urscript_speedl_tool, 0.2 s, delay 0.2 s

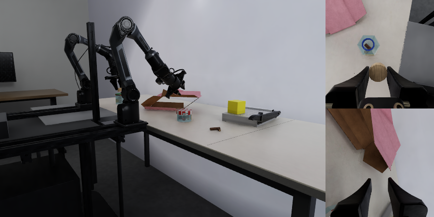R 94 127 1213, 40 53 75, 57 -79 24, 31. L -292 132 1494, 24 94 -24, -71 0 -71, 33. Camera 271, 0 18 98, 100 1 0

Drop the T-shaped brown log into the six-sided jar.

speedl(in_tool([-0.111, -0.013, -0.043, -0.10, -0.26, 0.65]), a=5) # right
rq_move(172) # right
speedl(in_tool([0.000, 0.000, 0.000, 0.00, 0.00, 0.00]), a=5) # left
rq_move(255) # left
